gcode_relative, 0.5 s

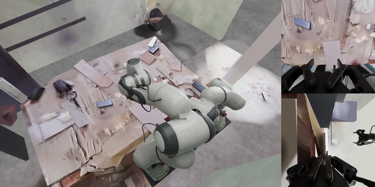R 170 107 1, 98 16 7, -7 -1 100, 9. L 373 183 259, 0 -1 -100, 1 -100 1, 88. Camera -126 472 1154, 47 -31 -83, -56 -83 0

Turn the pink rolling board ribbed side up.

T1 G91 G1 X-0.2 Y-13.8 Z32.6 A-10.9 B-4.4 C-2.1 S0.1
T2 G91 G1 X0.0 Y0.0 Z0.0 A0.0 B0.0 C0.0 S87.8
